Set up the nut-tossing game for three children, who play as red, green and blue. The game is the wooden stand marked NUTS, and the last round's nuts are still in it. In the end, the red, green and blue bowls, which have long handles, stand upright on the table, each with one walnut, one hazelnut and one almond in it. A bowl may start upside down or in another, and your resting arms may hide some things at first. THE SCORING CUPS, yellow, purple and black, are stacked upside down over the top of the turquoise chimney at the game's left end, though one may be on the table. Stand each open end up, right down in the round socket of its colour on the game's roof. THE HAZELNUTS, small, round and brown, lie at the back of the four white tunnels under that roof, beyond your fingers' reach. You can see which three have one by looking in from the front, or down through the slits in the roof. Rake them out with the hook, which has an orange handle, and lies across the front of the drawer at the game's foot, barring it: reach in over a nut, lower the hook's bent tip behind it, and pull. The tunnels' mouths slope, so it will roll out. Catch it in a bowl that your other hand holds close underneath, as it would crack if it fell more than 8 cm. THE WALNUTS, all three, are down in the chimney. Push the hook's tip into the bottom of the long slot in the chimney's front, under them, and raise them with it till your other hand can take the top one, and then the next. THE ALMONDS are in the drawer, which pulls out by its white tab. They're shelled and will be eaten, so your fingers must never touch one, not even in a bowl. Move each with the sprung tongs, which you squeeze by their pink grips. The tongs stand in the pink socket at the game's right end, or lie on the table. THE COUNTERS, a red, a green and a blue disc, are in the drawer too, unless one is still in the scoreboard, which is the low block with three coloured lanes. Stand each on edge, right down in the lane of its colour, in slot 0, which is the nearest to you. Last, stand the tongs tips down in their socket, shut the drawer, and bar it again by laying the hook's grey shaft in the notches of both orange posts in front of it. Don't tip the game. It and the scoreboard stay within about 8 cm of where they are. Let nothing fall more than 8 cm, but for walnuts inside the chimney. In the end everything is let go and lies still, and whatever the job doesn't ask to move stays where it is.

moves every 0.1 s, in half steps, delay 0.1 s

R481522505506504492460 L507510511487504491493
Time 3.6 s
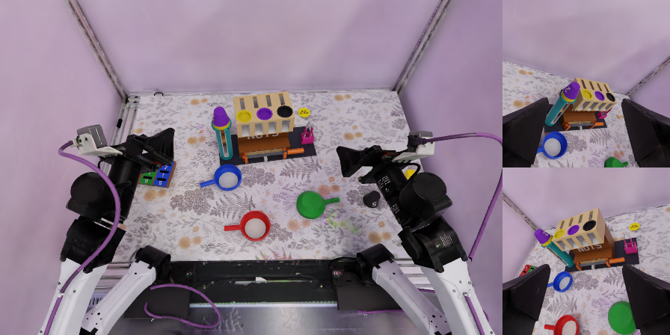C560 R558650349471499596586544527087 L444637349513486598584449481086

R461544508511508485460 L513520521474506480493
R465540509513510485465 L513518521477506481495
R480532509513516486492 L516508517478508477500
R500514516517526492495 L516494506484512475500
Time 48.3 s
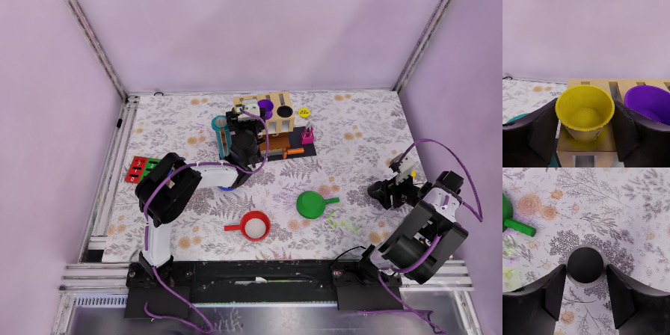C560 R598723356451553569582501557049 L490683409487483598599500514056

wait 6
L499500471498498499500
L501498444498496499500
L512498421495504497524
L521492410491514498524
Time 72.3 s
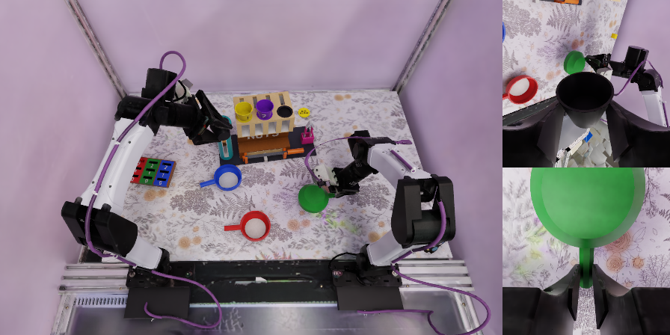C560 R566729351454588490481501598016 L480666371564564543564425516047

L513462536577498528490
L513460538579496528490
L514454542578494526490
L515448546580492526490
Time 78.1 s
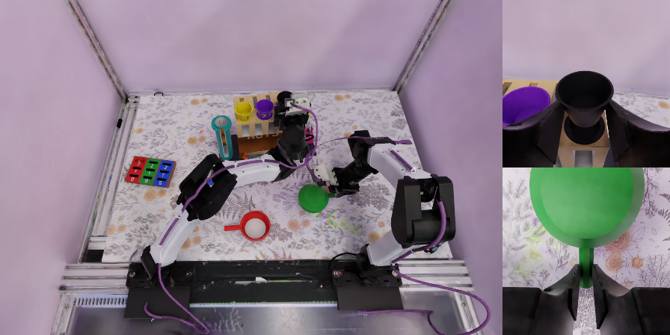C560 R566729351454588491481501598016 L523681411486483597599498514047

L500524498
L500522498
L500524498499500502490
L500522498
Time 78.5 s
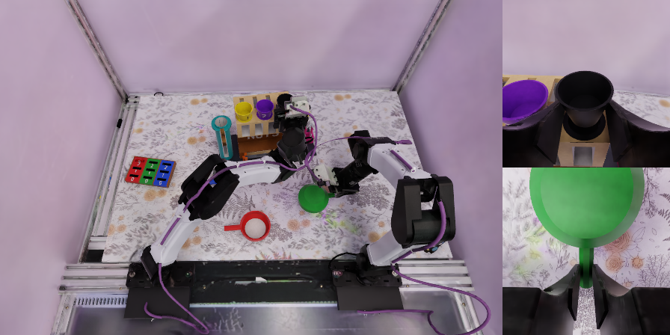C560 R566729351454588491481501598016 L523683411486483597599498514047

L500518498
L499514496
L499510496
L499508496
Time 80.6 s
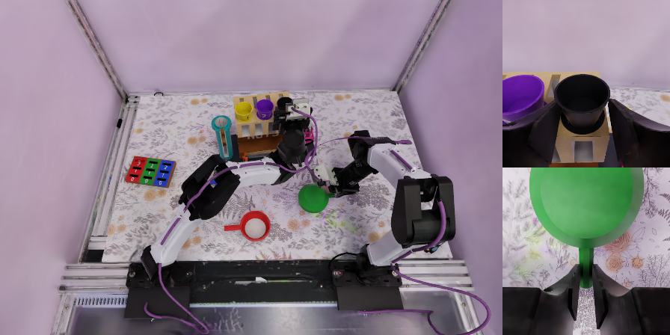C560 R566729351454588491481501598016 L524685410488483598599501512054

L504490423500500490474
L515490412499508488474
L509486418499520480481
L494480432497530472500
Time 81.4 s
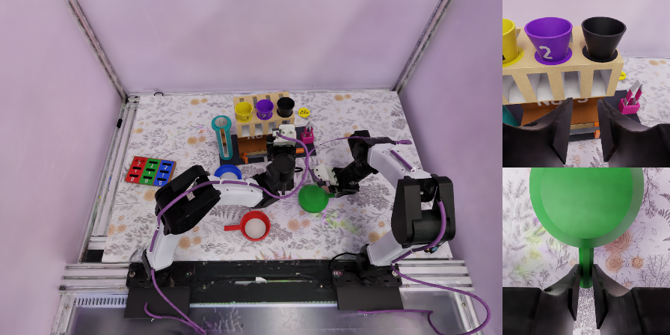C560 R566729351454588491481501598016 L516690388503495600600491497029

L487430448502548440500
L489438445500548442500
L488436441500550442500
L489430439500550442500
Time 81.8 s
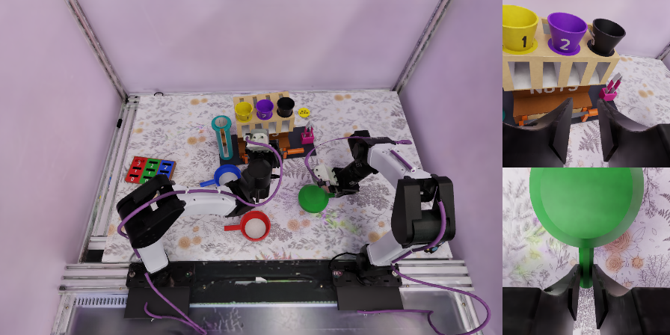C560 R566729351454588491481501598016 L510690379520499598593470481029

L486426435502550442500
L488424433502552442500
L489426431502552442500
L489426429503552444500
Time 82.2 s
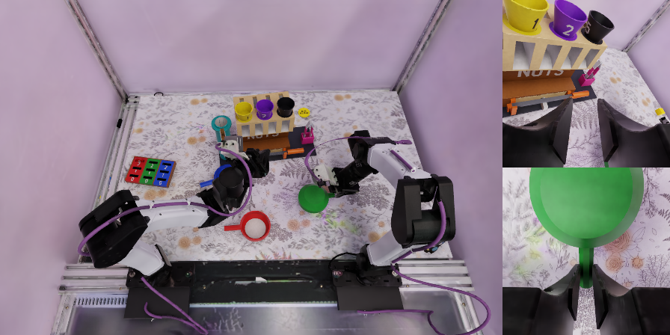C560 R566729351454588491481501598016 L503688370537499593580450467029

L489426429503552444500
L488426425503552446500
L486424425503554446500
L485424423505554445500
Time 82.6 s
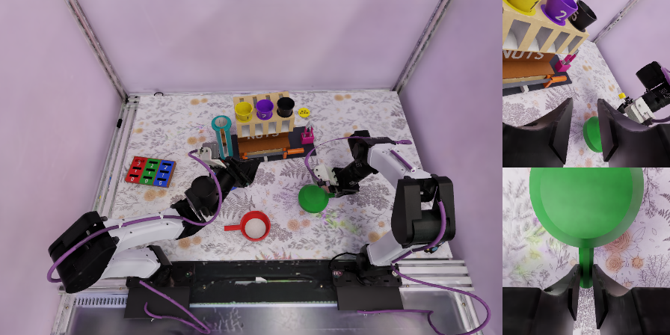C560 R566729351454588491481501598016 L497687362551495586563434459029

L485424423506554447500
L487426423506552449500
L497422439512544458500
L500416442515540459500
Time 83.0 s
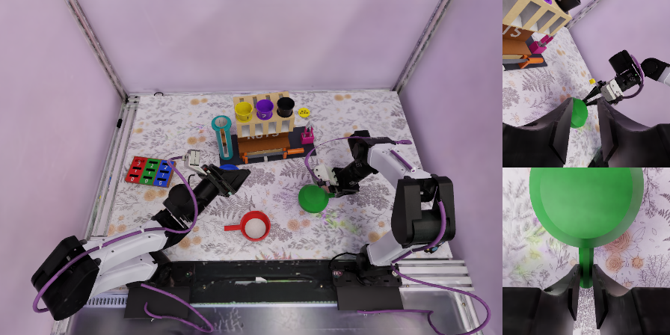C560 R566729351454588491481501598016 L492687354564491576542420456029

L499416447517538461500
L493416446519536460500
L492414452522530464500
L495414456525528467500
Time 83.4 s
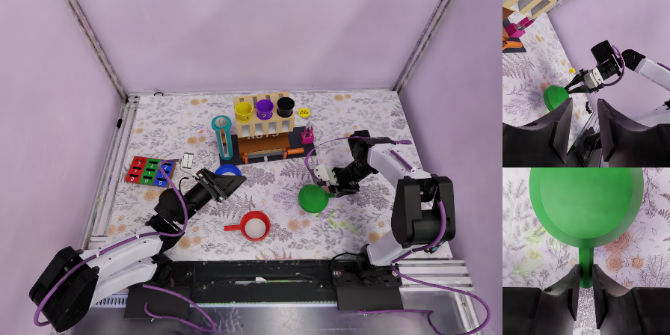C560 R566729351454588491481501598016 L491687348572486568524413457029

L496416460525526469500
L493420463526522471500
L491422463524522473500
L493426463524520473500
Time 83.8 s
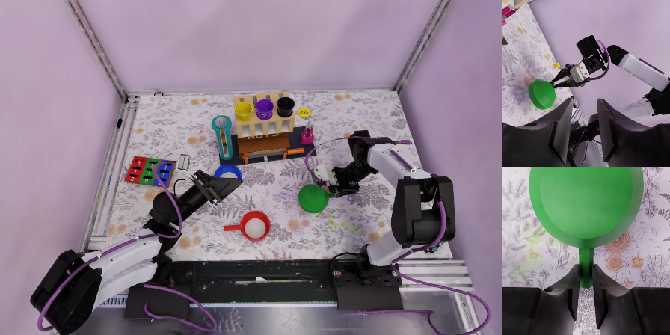C560 R566729351454588491481501598016 L490685345575481563513411457029

L491428465525520475500
L494428468528516479500
L496430476529512483500
L499434480529510485500
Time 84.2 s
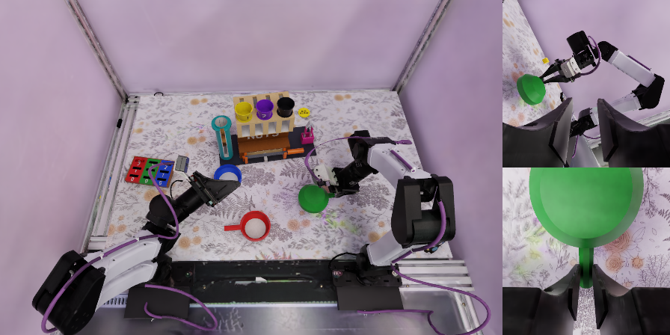C560 R566729351454588491481501598016 L489684343577477560506409458029

L500438482528508487500
L498442484528506489500
L496440484528504489500
L497442486526504489500
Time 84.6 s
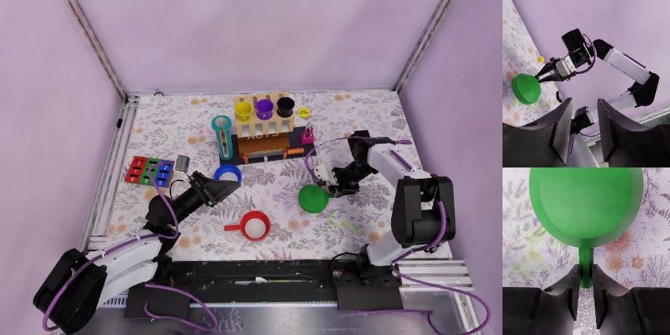C560 R566729351454588491481501598016 L489682342578475557503410456029

L497450488522502490500
L498456492521500493500
L499462496517500494500
L500470498511498495500
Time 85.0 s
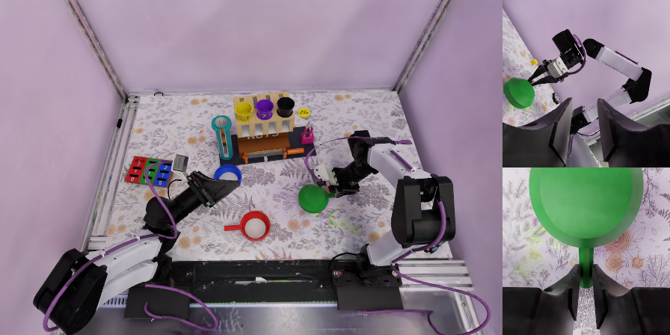C560 R566729351454588491481501598016 L489679341578470555500413451029

L500478500507498496500
L500490502
hold
L501504504
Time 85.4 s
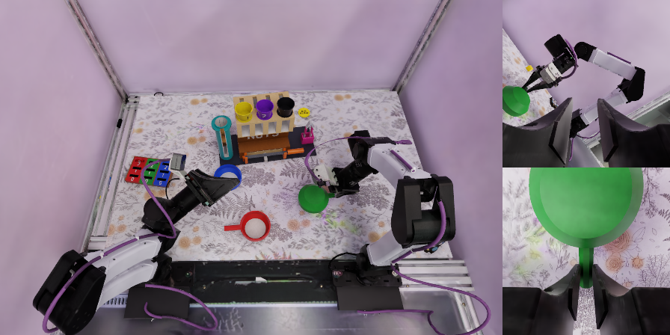C560 R566729351454588491481501598016 L489675341577465553499416446029

L503504503
L501506504
L503506503
L501506504
L499504502
hold
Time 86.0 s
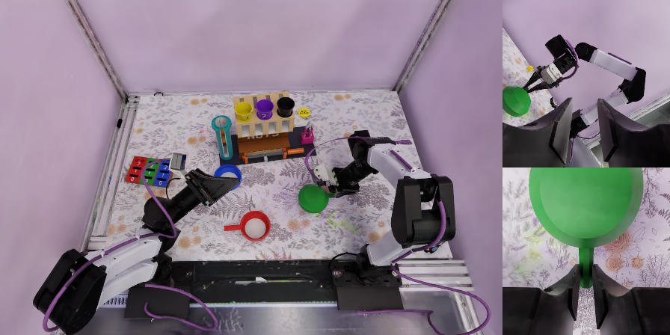C560 R566729351454588491481501598016 L489676341577465553499416446029

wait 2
R482488494490508511490
R464478486480516521490
R446466480471522532490
R434452481466528539490
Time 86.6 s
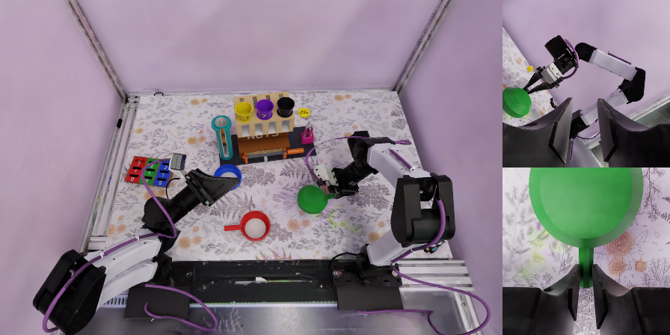C560 R564729349450585487484506599016 L489676341577465554499415447029

R427440487467532541490
R423436488467532543490
R419434487465532543490
R414432486463530544490
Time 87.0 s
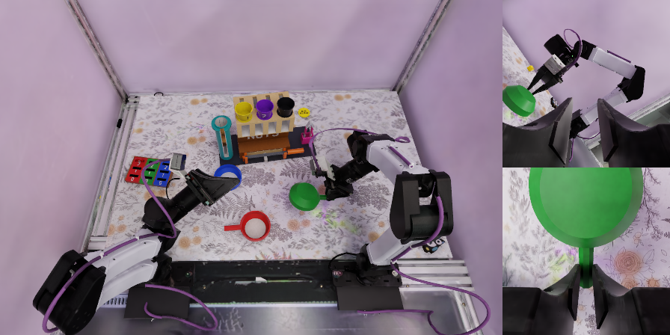C560 R555724346434573483496518598016 L489676341577466554499415447029

R410428487463530544490
R408426487464530546490
R405420490464530548490
R404418493467530549490
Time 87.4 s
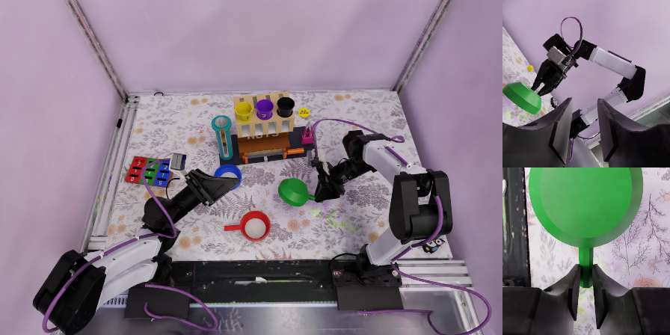C560 R544717344421558482504535593016 L489676341577466554499415447029

R404414488467530551490
R406410486467530551490
R410410487469528549490
R414412492470528546490
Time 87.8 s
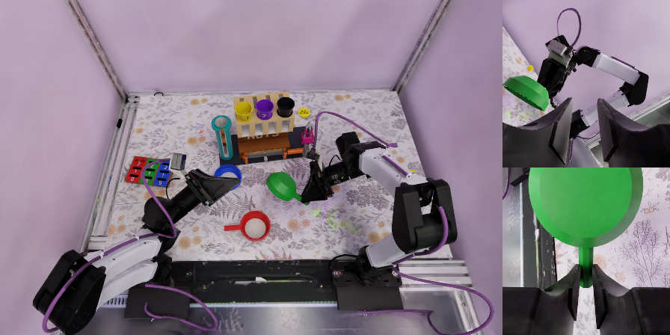C560 R532709340409540487511552585016 L489676341577466554499415447029

R415414498472528546490
R419416505474530545490
R418410503473528548490
R417402498474528552490
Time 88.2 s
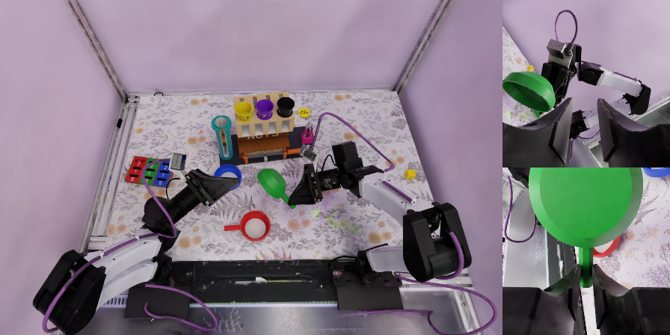C560 R523705337404527494514565575016 L489676341577466554499415447029

R415394496475530556490
R415386498475536560490
R426388502481534556490
R440394507488532550490
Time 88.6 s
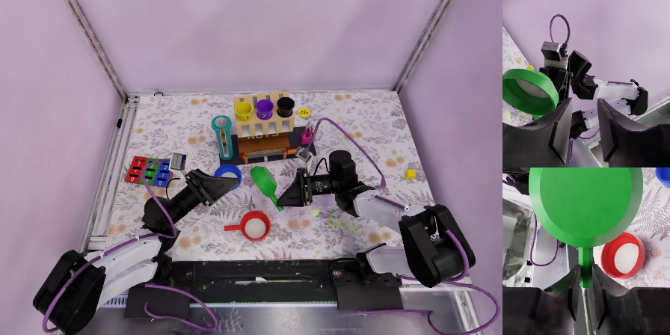C560 R515701335401514500511578562016 L489676341577466554499415447029

R453406509493528545490
R467416516497524538490
R473428517500520533490
R479440513501518529490
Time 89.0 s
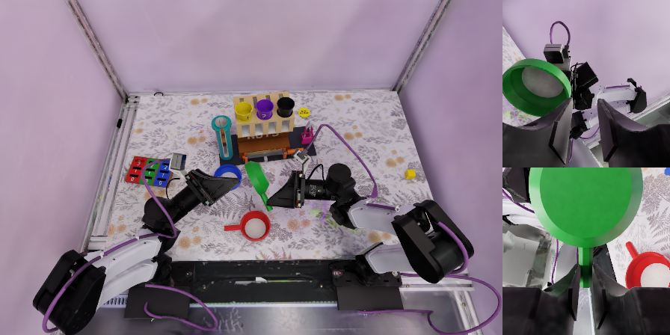C560 R508694334400501508506585553016 L489676341577466554499415447029

R484450510505514521490
R490454511509512518490
R495454514512510516490
R495456512512508516490
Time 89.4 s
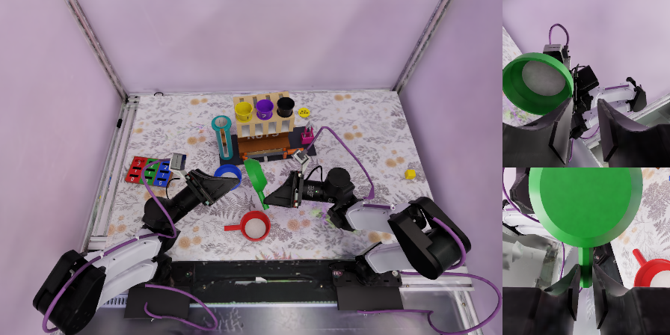C560 R506693334401497512504587550016 L489676341577466554499415447029

R496460509512506514490
R496460509514506513490
R496464507514506513490
R497468505511504512490
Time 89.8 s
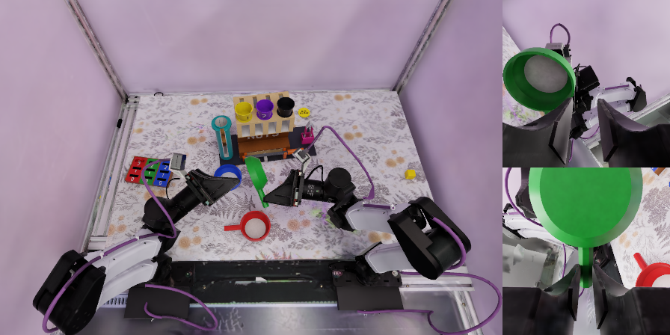C560 R506691335401495514503586550016 L489676341577466554499415447029

R497474503510502508490
R499484502505500505490
R500492500
R500494500
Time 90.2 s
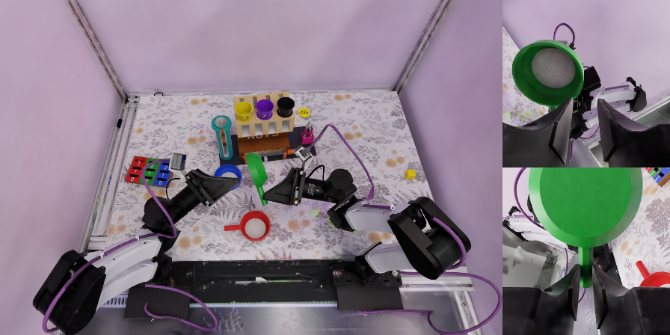C560 R506688335402491515500584554016 L489676341577466554499415447029

R500496500
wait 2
L515492513502498500500
L526484522503496497500
L528478530505494497500
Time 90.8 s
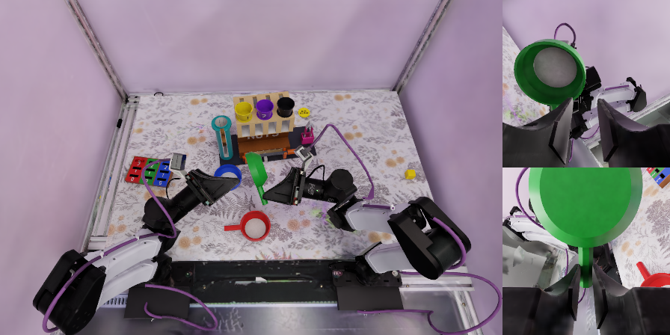C560 R506688335402490515500584554016 L490677341578466553499415448029

L529466534507494496500
L522454532511492493500
L519446526515494492500
L516458523511494493500
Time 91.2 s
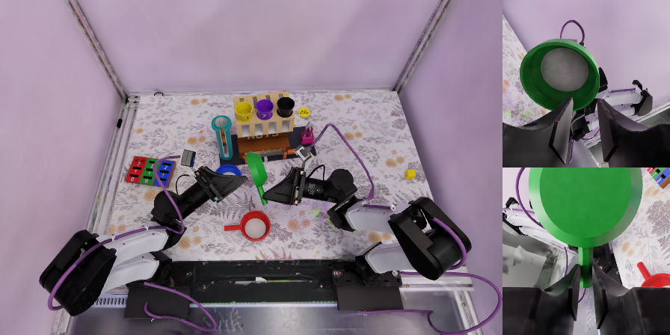C560 R506687335402490515500584554016 L495677345578469555500413450029

L515464519509496496500
L514464517509496496500
L517464519509498496500
L519466518509498496500
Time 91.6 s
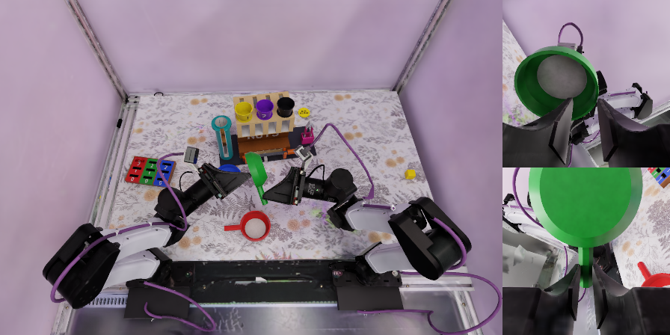C560 R506688335402491515500584554016 L497677346578469554500413451029

L516470517507498496500
L511470512509498496500
L505470511509496496500
L503470512509496496472
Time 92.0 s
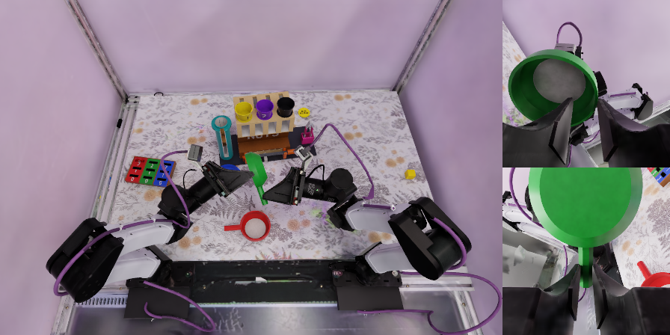C560 R506688335401491515500585553016 L499676347579469554499413451029

L503470512509496496472
L503474512508496498482
R500496498 L505484511502498500495
R500496498506500501490 L502486510501498498495
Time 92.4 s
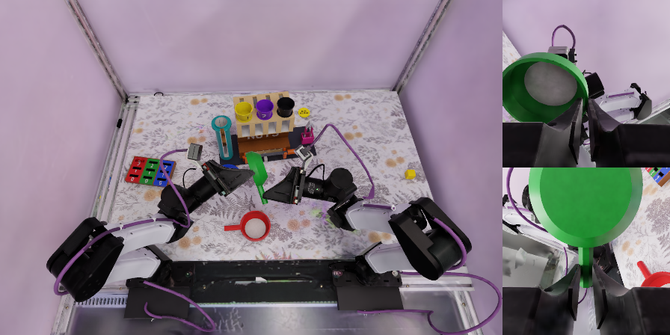C560 R506688336402491516501586552016 L499674347578467553499415447006

R499500496 L502490508500498498495
R499504494 L501494504
R498506492 L499496504
R498506492 L499498504
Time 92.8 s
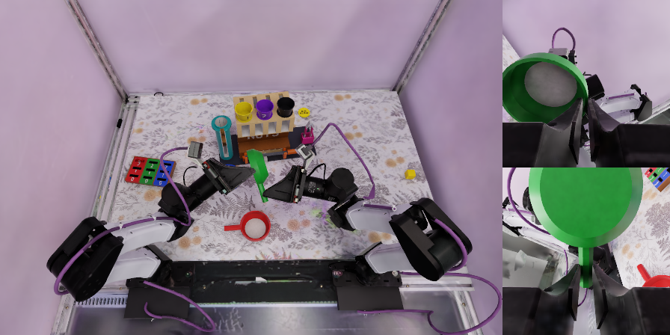C560 R506687337402490518501585552016 L500673347578466552499416446006

R498506492 L499498504
R498506492
R498506492 L499498502
R499506494 L499498502
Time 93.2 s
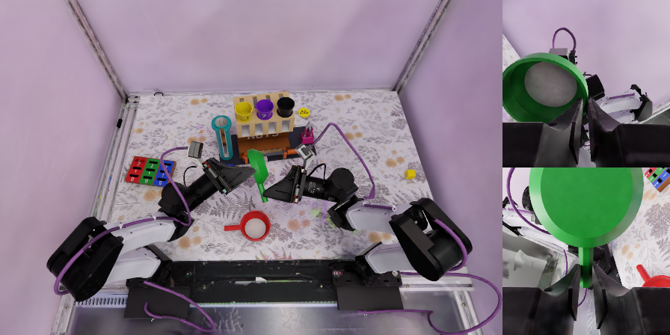C560 R506687337402490518501585553016 L500673348578466552499415447006

R499506494 L499498502
R499506494 L497498503
R499506494 L497498503
R499506494 L497498503
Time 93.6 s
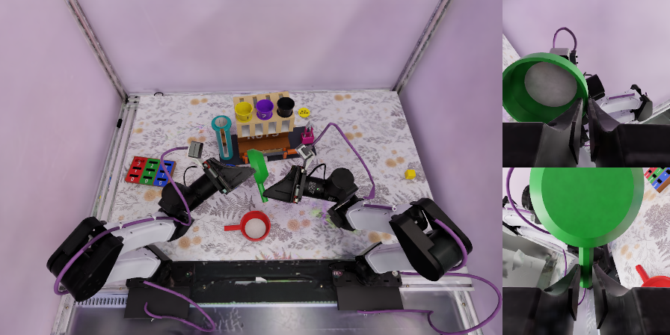C560 R506687337402490518501584554016 L500673348578466552499415447006

R499504494
R499504494
R499504494
R499504494 L498496500
